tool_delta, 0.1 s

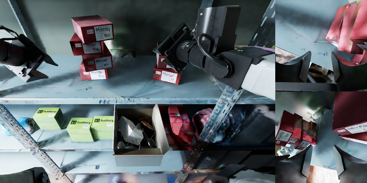R 86 192 441, -30 20 93, 68 73 6, 52. L -303 236 408, 2 60 80, 65 -61 45, 51. Camera 338, 1 63 78, 100 -1 0

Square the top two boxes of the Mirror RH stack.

R504464531510508517495 L520524509489512486497
